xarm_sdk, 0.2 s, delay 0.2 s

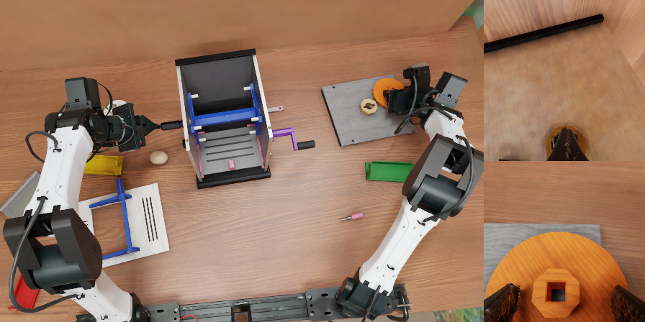R 549 -497 39, 75 12 -65, 13 -99 -4, 57. L 439 175 164, 31 -62 -72, 94 8 33, 0. Camera 54 -9 947, 34 -2 -94, -9 -100 -1
right.set_servo_cartesian([548.9, -497.3, 38.9, -176.2, -49.2, 4.4])
right.set_gripper_position(527)
left.set_servo_cartesian([438.8, 175.2, 164.5, 155.2, 37.2, 79.2])
left.set_gripper_position(0)

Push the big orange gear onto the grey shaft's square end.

right.set_servo_cartesian([551.1, -494.1, 40.7, -175.7, -49.4, 4.2])
left.set_servo_cartesian([438.6, 175.1, 164.5, 155.2, 37.2, 79.2])
